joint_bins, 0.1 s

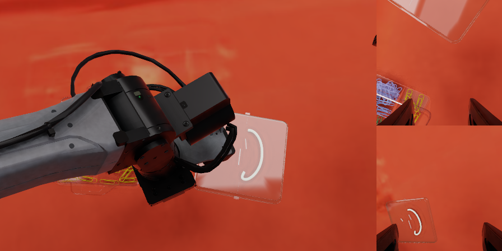R joints -8 89 90 -78 -12 16, 316 -317 225, 24 18 -95, -34 -91 -26, 74. L joints -60 103 77 -56 -1 7, 183 3 91, 8 -11 -99, -92 -40 -3, 48. Camera 3 -8 712, 38 -3 -92, -1 -100 3

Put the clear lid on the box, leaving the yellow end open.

131 133 125 130 125 141 170 126 129 127 132 128 121 131
